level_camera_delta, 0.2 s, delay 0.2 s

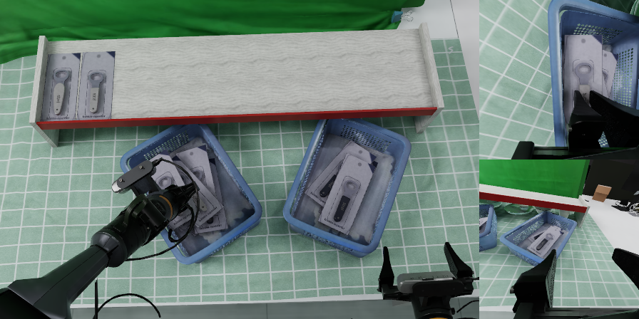R 317 884 151, 2 39 92, 99 -16 4, 100. L -136 965 272, 8 92 39, 84 -27 47, 20. Camera 1024, 0 94 35, 100 0 0

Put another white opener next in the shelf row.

R500500500500500500500 L507423501509504506495
